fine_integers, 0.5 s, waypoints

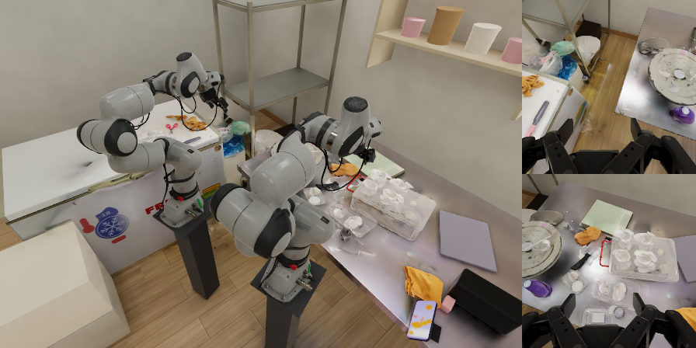R 345 -361 379, 47 -1 -88, 1 -100 2, 90. L 349 361 377, 47 -2 -88, 1 -100 3, 90. Camera -587 -560 1066, 62 43 -66, 58 -82 0
34529,-36091,37885,30276,300,7621,8960,34945,36069,37665,30206,187,7617,8960

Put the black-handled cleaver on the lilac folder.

38382,-33544,34734,30808,-1477,6279,5627,35563,40857,35158,30925,-553,5624,4603
